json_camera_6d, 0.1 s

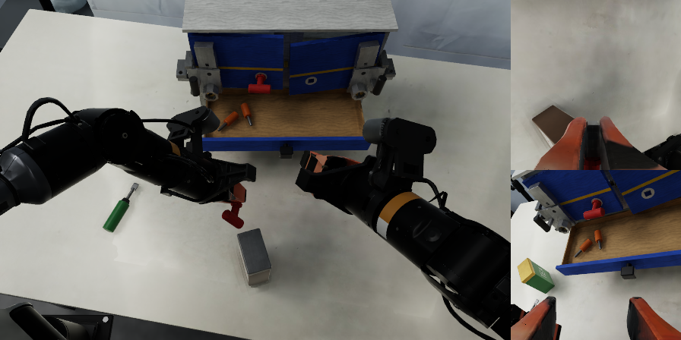R 93 -10 505, -41 -42 81, 86 12 50, 53. L -31 37 592, 58 32 75, 82 -16 -56, 10. Camera 704, 1 -47 -88
{"right": {"position": [0.093, -0.010, 0.505], "rotation": [0.307, -0.901, -0.307, 0.859, 0.123, 0.496], "gripper": 0.053}, "left": {"position": [-0.031, 0.037, 0.592], "rotation": [0.060, -0.935, 0.349, 0.815, -0.156, -0.557], "gripper": 0.010}}

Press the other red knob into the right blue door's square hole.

{"right": {"position": [0.083, 0.006, 0.492], "rotation": [0.337, -0.915, -0.219, 0.837, 0.185, 0.514], "gripper": 0.053}, "left": {"position": [0.010, -0.017, 0.561], "rotation": [-0.146, -0.928, 0.343, 0.668, -0.349, -0.658], "gripper": 0.000}}
